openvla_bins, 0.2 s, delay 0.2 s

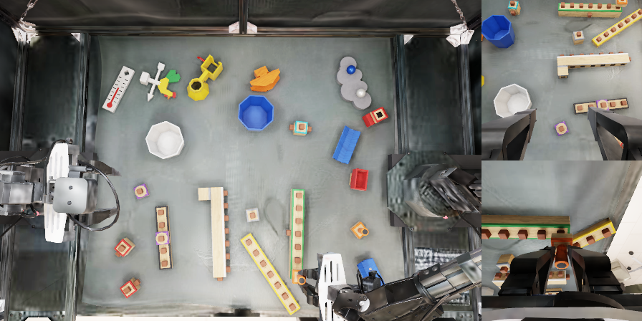R 146 277 761, -34 8 94, -2 100 -10, 15. L -229 56 590, 57 9 82, -1 100 -10, 55. Camera 864, 1 -10 -100

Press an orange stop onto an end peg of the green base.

128 128 129 128 128 128 0 128 128 128 128 128 128 231
